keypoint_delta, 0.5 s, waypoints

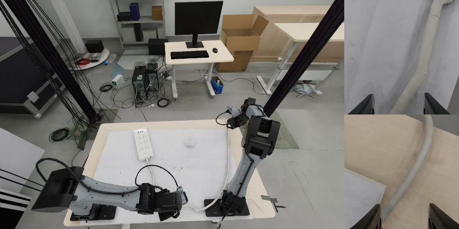R 375 756 563, -18 93 33, 91 3 41, 44. L -16 768 115, 35 93 10, 35 -3 -94, 45. Camera 803, -1 75 66, 100 1 0

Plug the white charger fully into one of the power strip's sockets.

R491455469490495516511494516 L487440504506502505483500517
